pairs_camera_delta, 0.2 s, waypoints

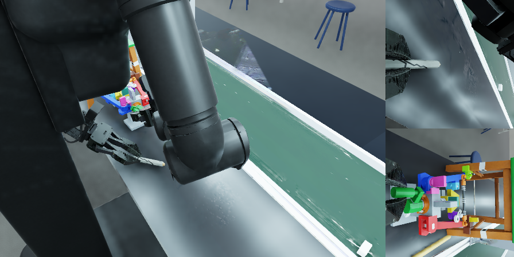R -191 -54 1003, -52 -7 85, 80 -40 46, 17. L -181 99 938, 84 51 21, -24 68 -70, 16. Camera 717, 0 -75 -66

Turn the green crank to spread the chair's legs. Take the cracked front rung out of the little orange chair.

R: position x=+0 y=+0 z=+0 grip=-17 | L: position x=+7 y=+7 z=+3 rotation rx=-0.1 ry=+0.2 rz=-0.1 grip=-16
